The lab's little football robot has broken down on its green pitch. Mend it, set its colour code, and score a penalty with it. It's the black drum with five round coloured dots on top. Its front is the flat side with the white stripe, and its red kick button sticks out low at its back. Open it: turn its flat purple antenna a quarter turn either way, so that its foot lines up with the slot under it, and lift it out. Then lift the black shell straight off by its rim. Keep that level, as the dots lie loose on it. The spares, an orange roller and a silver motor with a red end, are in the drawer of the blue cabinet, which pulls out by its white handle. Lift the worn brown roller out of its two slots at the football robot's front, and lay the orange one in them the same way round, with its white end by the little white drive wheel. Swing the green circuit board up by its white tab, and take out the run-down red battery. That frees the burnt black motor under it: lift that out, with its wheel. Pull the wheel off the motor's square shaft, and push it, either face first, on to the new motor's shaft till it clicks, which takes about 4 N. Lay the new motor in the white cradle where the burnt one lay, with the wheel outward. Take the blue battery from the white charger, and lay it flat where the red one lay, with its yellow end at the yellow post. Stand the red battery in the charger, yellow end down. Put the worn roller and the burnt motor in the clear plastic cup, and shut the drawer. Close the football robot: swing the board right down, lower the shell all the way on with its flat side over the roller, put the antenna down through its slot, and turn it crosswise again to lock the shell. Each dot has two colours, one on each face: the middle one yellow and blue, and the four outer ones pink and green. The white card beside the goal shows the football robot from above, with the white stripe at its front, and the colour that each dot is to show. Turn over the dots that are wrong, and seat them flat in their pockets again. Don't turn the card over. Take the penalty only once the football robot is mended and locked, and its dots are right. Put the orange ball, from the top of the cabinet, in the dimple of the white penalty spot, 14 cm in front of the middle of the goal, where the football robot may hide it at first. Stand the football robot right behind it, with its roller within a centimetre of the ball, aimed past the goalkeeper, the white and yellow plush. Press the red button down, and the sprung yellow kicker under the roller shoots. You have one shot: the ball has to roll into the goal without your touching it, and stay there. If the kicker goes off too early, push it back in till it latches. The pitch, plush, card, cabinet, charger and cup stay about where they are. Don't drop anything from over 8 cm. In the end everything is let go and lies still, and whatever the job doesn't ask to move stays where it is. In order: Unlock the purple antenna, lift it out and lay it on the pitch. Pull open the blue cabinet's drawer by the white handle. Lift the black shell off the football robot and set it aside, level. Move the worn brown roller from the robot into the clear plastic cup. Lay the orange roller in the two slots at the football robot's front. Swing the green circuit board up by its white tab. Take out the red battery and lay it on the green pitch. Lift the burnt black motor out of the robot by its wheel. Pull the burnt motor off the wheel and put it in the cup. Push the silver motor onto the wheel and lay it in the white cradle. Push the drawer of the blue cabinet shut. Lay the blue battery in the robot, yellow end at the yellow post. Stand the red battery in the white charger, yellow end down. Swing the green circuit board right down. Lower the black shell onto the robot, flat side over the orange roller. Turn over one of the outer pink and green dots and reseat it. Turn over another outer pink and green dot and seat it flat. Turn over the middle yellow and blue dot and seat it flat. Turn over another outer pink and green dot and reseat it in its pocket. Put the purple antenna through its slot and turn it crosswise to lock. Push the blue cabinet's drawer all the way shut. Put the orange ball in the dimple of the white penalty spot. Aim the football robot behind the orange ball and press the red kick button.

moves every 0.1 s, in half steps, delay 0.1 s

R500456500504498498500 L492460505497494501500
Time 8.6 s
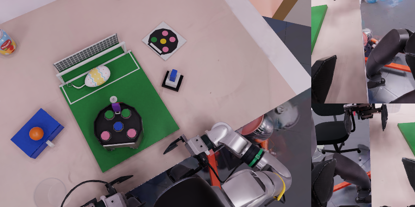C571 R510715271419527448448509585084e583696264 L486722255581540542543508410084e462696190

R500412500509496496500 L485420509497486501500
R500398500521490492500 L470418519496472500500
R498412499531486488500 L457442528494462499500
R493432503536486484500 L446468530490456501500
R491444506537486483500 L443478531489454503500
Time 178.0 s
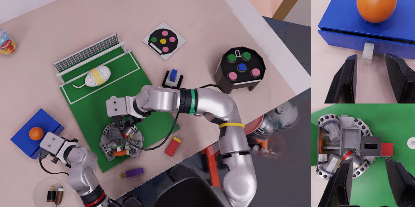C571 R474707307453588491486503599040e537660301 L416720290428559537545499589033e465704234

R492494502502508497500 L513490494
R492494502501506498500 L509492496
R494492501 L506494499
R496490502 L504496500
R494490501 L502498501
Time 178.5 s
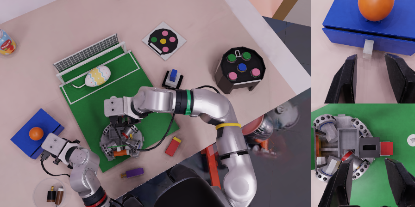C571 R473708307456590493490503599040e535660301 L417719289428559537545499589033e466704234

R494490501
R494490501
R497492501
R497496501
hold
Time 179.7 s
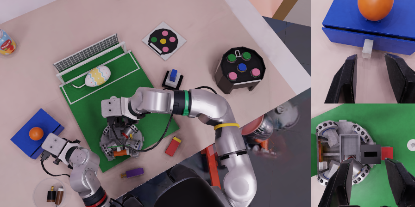C571 R471707306454589493490502599040e533660300 L418719289429559537545499589033e466704234

R494514501
R498516503
R496520502
R494524501
R496520502
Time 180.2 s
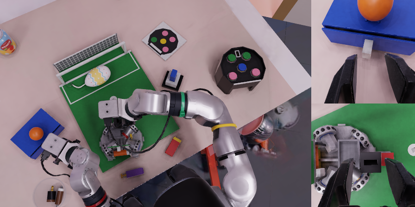C571 R468709306454588494490502599040e531661300 L418719289429559537545499589033e466704234

R501514503
R504510505
R503508502
R503508502
R505508503501500498460
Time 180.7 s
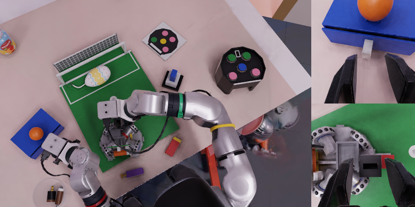C571 R468710307454588494490501600040e531662299 L418719289429559537545498589033e466704234

R504506500500500500460
R503504499502500501474
R502504501500500500475
R502504501501500498475
R502504501
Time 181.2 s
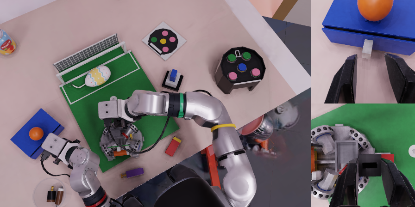C571 R468711307453588494490501600026e531663300 L418719289429559537545498589033e466704234

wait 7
R502502501501496498490
R501500503501492498490
R500500507501486498490 L503470507501502517500
R503502511501482498490 L507440516501504533500
R503502511501488498490 L505444515501502529500
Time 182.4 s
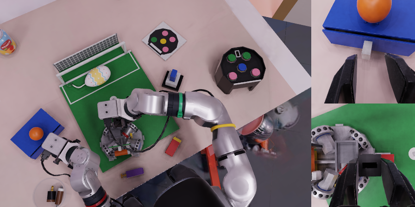C571 R468711307454588491484501599026e531662299 L418716290427556538546500589033e466704234

R503500511500484500490 L503440514501502533500
R504500512500478500490 L502432515500504538500
R504500512501482498490 L503444514500504531500
R504502512503480499490 L505440515501504533500
R505502510501476498490 L508432514502502539500
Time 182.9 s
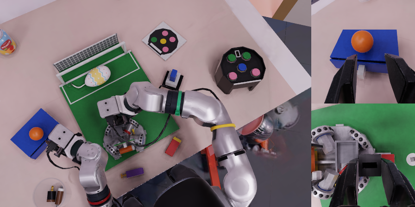C571 R468711308455588484471502596026e530661299 L419704293417537541548511587033e465703236

R508500510503470499490 L510416518504504547506
R509500508500470500490 L513416517503504549506
R510500504500468500490 L516418517503504549500
R508500502500468500490 L518420516505506550500
R507500500502472501490 L521422515506506548500
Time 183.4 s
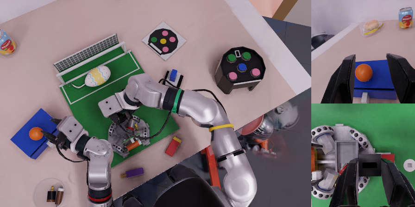C571 R469711309460588476451502587026e528662298 L422687298411508546546525585038e462700237

R507500497500474500490 L524422515507506549500
R507500497500480500490 L527426517508506547500
R506500499500484500490 L527430514508506547500
R506500499501492498514 L528438512506506548500
R504500500501496498514 L529442511506506548500
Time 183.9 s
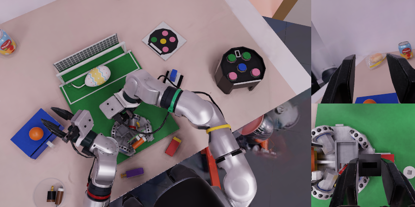C571 R469711309463588470438501579026e526663298 L428672302417475551541536584038e458697237

R503500502500498500512 L531446510506506548500
L533448511508506547500
R511472509 L534454509508506547500
R522450518 L537458509508508547500
R532432524499508506500 L534466507506506544500
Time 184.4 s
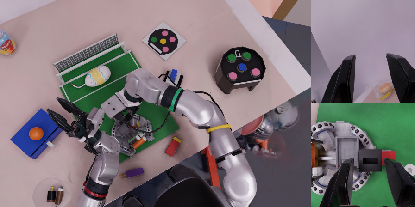C571 R471709310464588470437501578038e528662298 L436661305435447554532545583038e455693237

R533428523496516510500 L530470504506506539500
R531432519494518513500 L526476504505504534500
R528432515495518516500 L525476501505504534500
R532430520496520518500 L525478501505504534500
R532432520496520518500 L522480499506504532500
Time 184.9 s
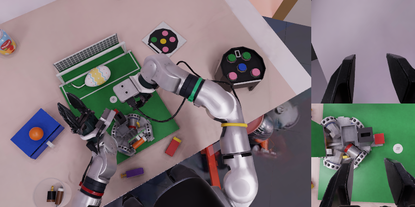C571 R480696317456586474448499585038e539655301 L444657306455430556525550583038e452691237

R536440522494524522500 L528480501507504535500
R543448529494528525500 L532478501508504540500
R531462522495520520500 L522482499506502532500
R532480520496520518500 L523486500505502534500
R538490526495526523500 L529486499505504538500
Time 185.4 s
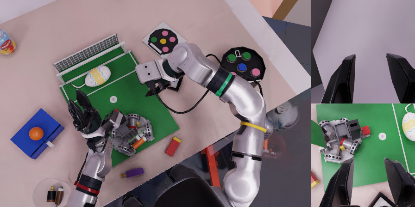C571 R490687324441579482466496594038e553652300 L451654307477420555518553583038e450688237

R554494538495534527500 L538486500505506545500
R551494536496532530500 L539488501506506548500
R550496538496532530500 L539492501504506547500
R551498539497532531500 L538496503504506547500
R547510538498530529500 L532498501503506544500
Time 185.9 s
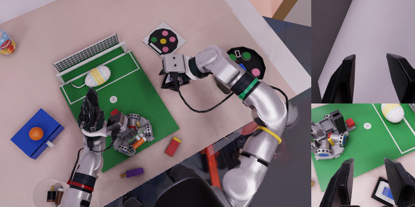C571 R504690332427568496492497600038e566656297 L461652308508416554506555584038e449683238

R543520536499528528500 L529500502503506542500
R529516529500522523500 L517500499503502533500e497492501
R528522531501520522500 L514500499503502530500e499494502
R529534532502522520500 L513498501504500528500
R536544534502522520500 L514500504503500530500
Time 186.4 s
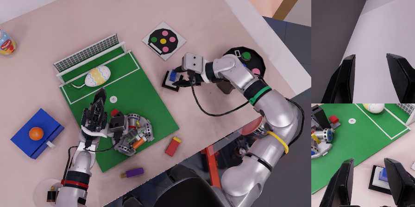C571 R513698338419558508511501599038e573661294 L468654308534422552497554584038e448680239

R529542529503520518500 L511500502502500527500
R525534527502518515500 L506502501501500524500
R522528525502516513500 L502500501502498520500
R520520521503512511500 L499498502504498517500
R517518518501510510500 L497496501503498514500
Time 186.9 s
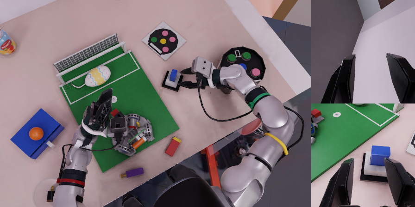C571 R519709343415550518523503597038e574667294 L473655308550430551490554584038e447678240

R517512515502510508500 L494496501503498511500
R512508512501508506500 L494494501503496507500
R508500510502506504500 L494494501503496511500
R505496508 L499496502504498517500
R506496506 L502500501504498521500
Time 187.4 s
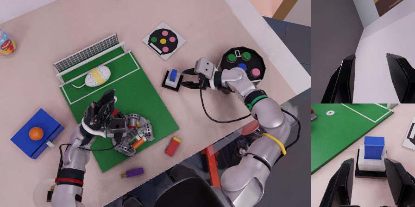C571 R521712344415547522527504596038e573671294 L474657308557435550487553584038e447676241

R506496506 L502502501502498520500
R504496505 L499500502502498515500
R502496504 L493494503504496509500
R502496501 L491490504502496504500
R502496501 L489488503
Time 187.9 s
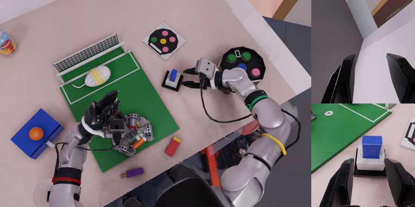C571 R521712345415547523528504596038e573671293 L476659308565442549482552584038e447674241

L489488503
L489488503504494500500
L489488503506496499500
L492492502
L496496500
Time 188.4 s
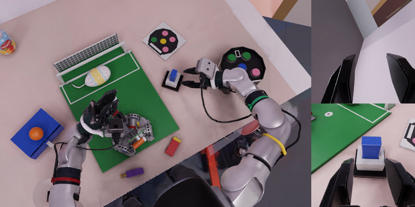C571 R521712345414546523528504596038e574671293 L475658308564442550481551584038e447674241

hold
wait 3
L512512500497502517500
L521522501496504533500
L522536502493504545500
L516544505494502548500
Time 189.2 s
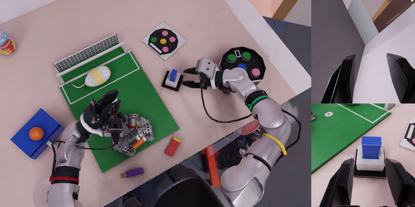C571 R521712345414546523528504596038e574671293 L478659308572449548478548585038e446672242

L510550504493502550500
L508554502491502549500
L503558502491500549500
L499560502491498549500
L496562502491498549500
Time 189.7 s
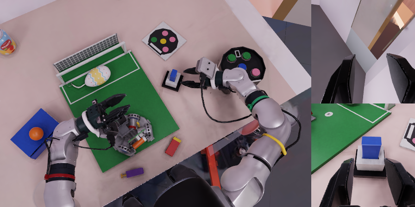C571 R521712345414546523528504596038e574671293 L481668308586479546465541584038e446667243

L491564504491496549500
L488566504491496549500
L483566504491496549500
L480564502490496550500
L476564501490494550500
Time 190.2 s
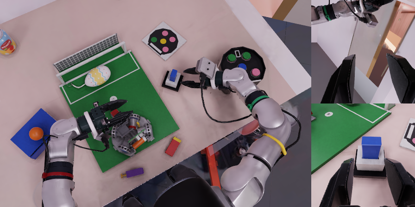C571 R521712345414546523528504596038e574671293 L481680308588512546453531583038e446663243

L472564499488492549500
L472566499489494548500
L468564499489492548500
L465564500489492548500
L466560498489492545500
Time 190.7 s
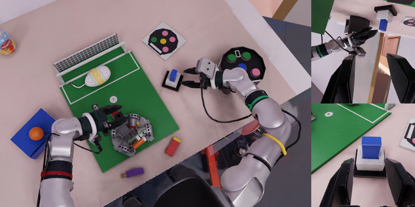C571 R521712345414546523528504596038e574671293 L477693308577545546442518580038e447659243

L466552498489492540500
L471544498492494532500
L479530499494494522500
L481524500496496518500e509478508
L484520499497496517500e511474509
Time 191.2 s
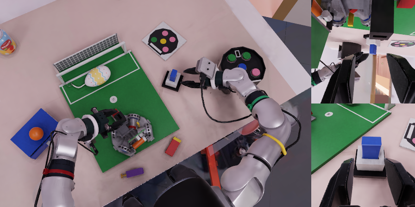C571 R521712345414546523528504596038e574671293 L472701307563564544437508577038e447657244

L484522499498496515500
L482528498496494514500
L484522499496496514500
L483518501498496515500
L483518501498496515500
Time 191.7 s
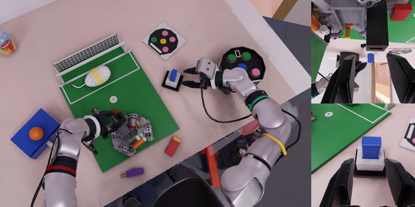C571 R521712345414546523528504596038e574671293 L471705307556571544436504576038e449653245

L487512502498496511500e509488508
L489506503499498506500e507488507
L490504501
L487504502
L489502503
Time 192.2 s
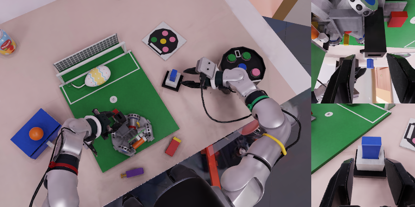C571 R521712345414546523528504596038e574671293 L470706306552574543436501577038e450652246

L488502504
L491500504
L494500501
hold
hold
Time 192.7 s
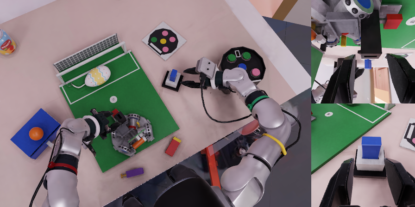C571 R521712345414546523528504596038e574671293 L469707307551574543435501576038e450652246

hold
R489502507501506498500 L507506504
R481504512502510497500 L511510509
R477506511500510496500 L513512513
R477508507500508496500 L509512512
R485510502 L504506509
R486510501 L503506507
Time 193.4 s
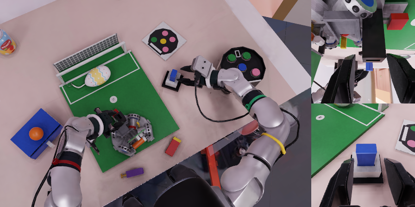C571 R519712348417547530535502594038e573671294 L471709308551574543435501576038e451653248

R485510502 L503506507
R482512503 L507508507e512500512
R485512505 L506508509e510498514
R489510503 L501510506
R493506500 L497504505
